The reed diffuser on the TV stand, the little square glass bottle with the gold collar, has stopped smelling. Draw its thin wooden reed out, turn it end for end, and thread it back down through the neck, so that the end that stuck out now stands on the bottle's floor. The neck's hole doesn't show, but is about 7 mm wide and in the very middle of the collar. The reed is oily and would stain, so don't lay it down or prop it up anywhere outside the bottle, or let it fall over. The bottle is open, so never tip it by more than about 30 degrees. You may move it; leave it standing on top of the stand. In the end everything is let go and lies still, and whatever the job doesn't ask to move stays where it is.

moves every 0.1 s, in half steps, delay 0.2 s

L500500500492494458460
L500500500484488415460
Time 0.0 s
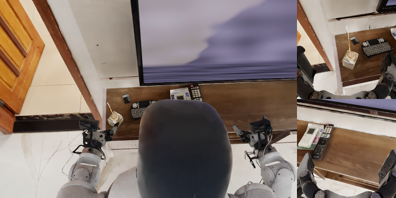C566 R597763342478526594597496523121e579749210 L448759345517525595598498483120e429736206

L494500502479484403460
L494502502477484403460
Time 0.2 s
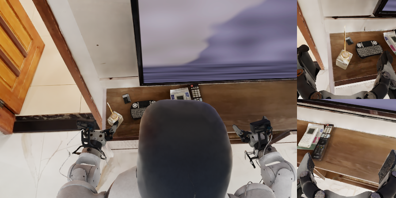C566 R597763342478526594597496523121e579749210 L449759345522525594593467487091e432737206

L494500502475484403470
L492502502473484403484
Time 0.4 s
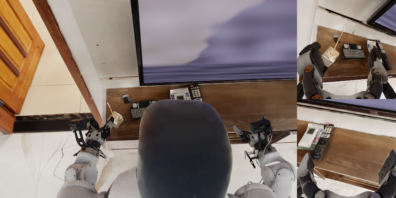C566 R597763342478526594597496523121e579749210 L449759345526525593576435496065e437739207

L494500502471484403500
L494502502468484404500
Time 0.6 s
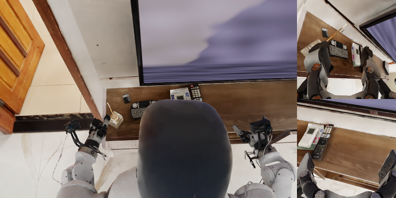C566 R597763342478526594597496523121e579749210 L449759345530524592547412507050e442741208

L496500502466486404500
L496500502464486404500
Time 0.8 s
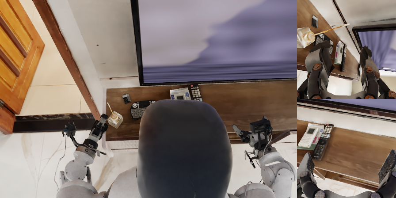C566 R597763342478526594597496523121e579749210 L449759345534524591513403520050e447743211

L496498502460486406500
L496498502458486408500e538518540
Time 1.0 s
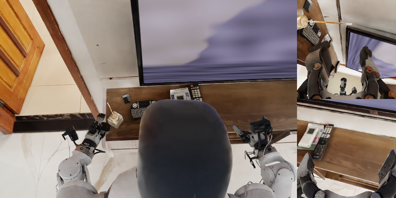C566 R597763342478526594597496523121e579749210 L449759345538523589478408533050e453745214

L494496504458486408500e546518548
L496502502456486410500
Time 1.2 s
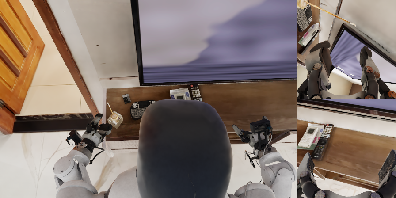C566 R597763342478526594597496523121e579749210 L449759345542523588447428545050e457747219

L496498504452486410500
L504508496441490399500e423502484
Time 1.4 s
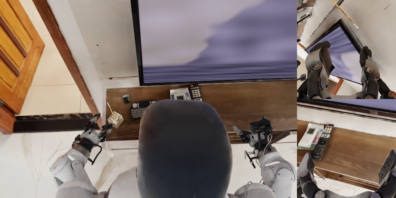C566 R597763342478526594597496523121e579749210 L448758346544521587427452548050e458748221

L510542500450502420500e418508500
L516570505459514440500e409510514
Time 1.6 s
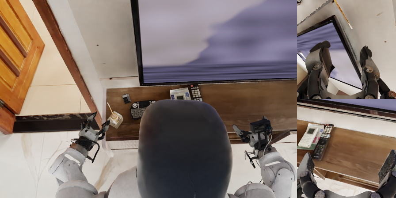C566 R597763342478526594597496523121e579749210 L446757347544520588418470548050e454749221

L514586511472518463500e405510522
L501562512489512487500
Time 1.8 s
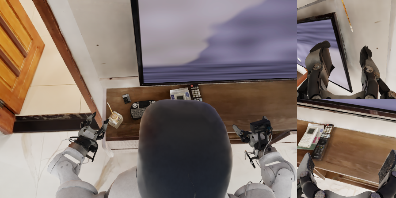C566 R597763342478526594597496523121e579749210 L448761347551520584415494553050e447750221

L499540512498508498500
L499532512500508500500e445496509
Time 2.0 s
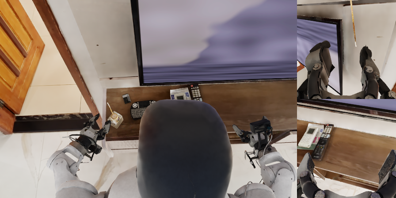C566 R597763342478526594597496523121e579749210 L448769348556522580418501557050e441751223

L500534510500506500500e434492505
L502530506500506500500
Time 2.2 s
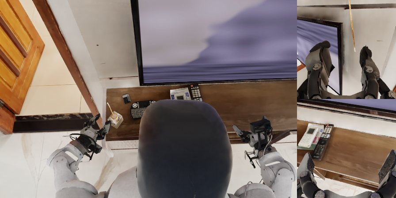C566 R597763342478526594597496523121e579749210 L448771350558521579419501559050e436750225

L502528502
L500518506500504500500e454490506
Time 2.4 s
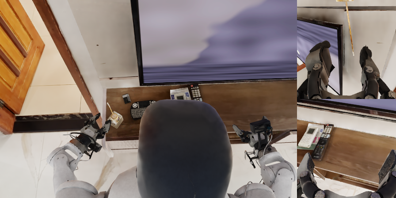C566 R597763342478526594597496523121e579749210 L448775350559521578420501560050e431750225

L500514504e442484505
L502520500498504502500
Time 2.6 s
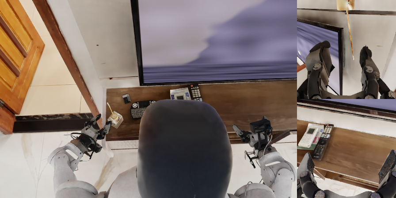C566 R597763342478526594597496523121e579749210 L448776352560520578421501561050e427749226

L502522500498504500500
L500516504e457486510
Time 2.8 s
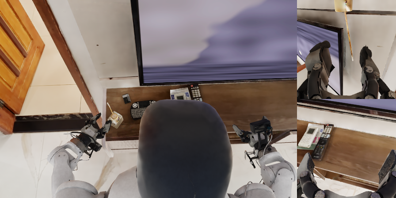C566 R597763342478526594597496523121e579749210 L448778351561521576422501562050e424748227

L500508504e462486506
L502506496
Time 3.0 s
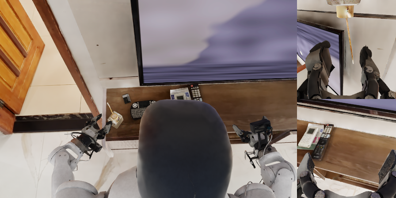C566 R597763342478526594597496523121e579749210 L448779353561520577422501562050e420747227

L502504496
hold
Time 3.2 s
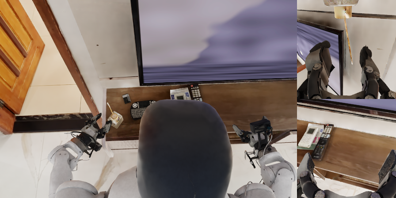C566 R597763342478526594597496523121e579749210 L448779352562521576422501563050e418747228

hold
hold
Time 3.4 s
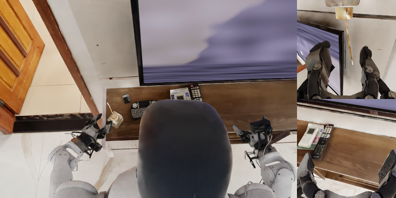C566 R597763342478526594597496523121e579749210 L448779352562521576422501563050e418747228

L509508516490502498491
L519514529482502495491
L520510535486502495494e474502539
L517508529488500495500e466496532
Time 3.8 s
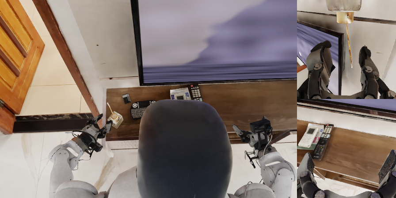C566 R597763342478526594597496523121e579749210 L450781355562525574423506563042e417747230

L509510516492502500500
L511506513498502500477
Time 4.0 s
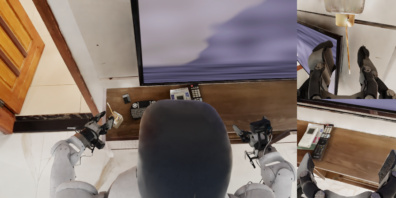C566 R597763342478526594597496523121e579749210 L451782358563527573423511563041e415747234

L509506514500500500477
L511506513500500500485e485496513
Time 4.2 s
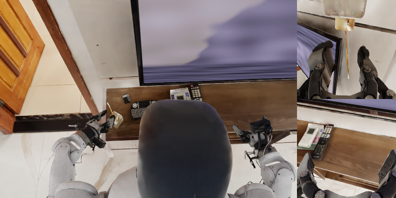C566 R597763342478526594597496523121e579749210 L452783359563528572423511563034e414747235

L509504512e483494513
L510504510
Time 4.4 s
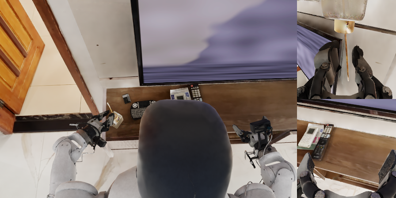C566 R597763342478526594597496523121e579749210 L453783360563528572423511563019e413747237

L509504512
L508504510
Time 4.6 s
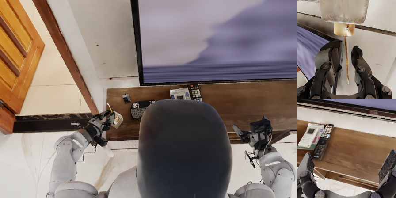C566 R597763342478526594597496523121e579749210 L454784361564528572423511563019e412747238

L504502506500498500482
L500500502500498500482e494496502
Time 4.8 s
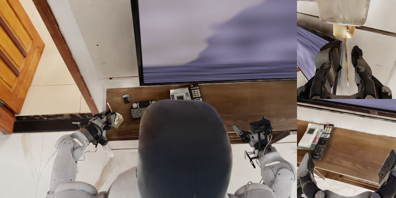C566 R597763342478526594597496523121e579749210 L455784362564528572423511563019e412748239

L500500500500500500491e492496502
hold
